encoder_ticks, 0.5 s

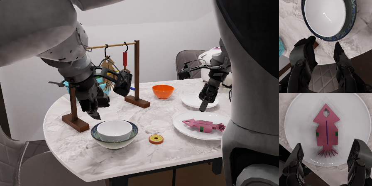R joints -69 -42 32 -137 -64 43 85, 232 -120 99, 27 13 -96, 46 -89 1, 86. L joints 62 -20 -49 -113 132 -47 28, 354 241 138, 20 -45 -87, -60 65 -47, 30. Camera -193 560 407, 71 -63 -32, -66 -75 0
1268,1576,2412,490,1315,2536,3018,86,2758,1822,1487,764,3552,1509,2361,30

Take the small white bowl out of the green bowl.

1273,1578,2407,489,1318,2539,3016,85,2638,1817,1616,753,3755,1513,2499,29
